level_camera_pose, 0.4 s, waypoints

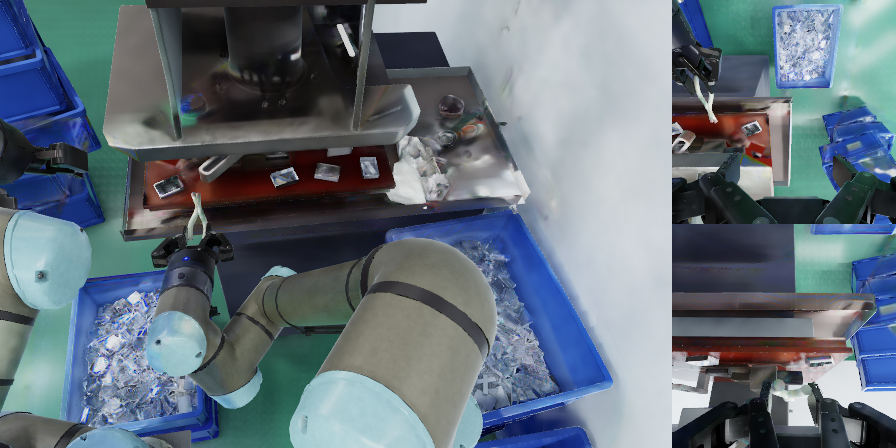R -197 766 472, -13 46 88, -99 1 -15, 37. L -369 555 429, -5 88 47, -99 2 -14, 88. Camera 995, 7 83 55, 100 -8 0
R451692368487546588401501485037 L408639357495588547401502486088

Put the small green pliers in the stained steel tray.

R481692390500558582401508494000
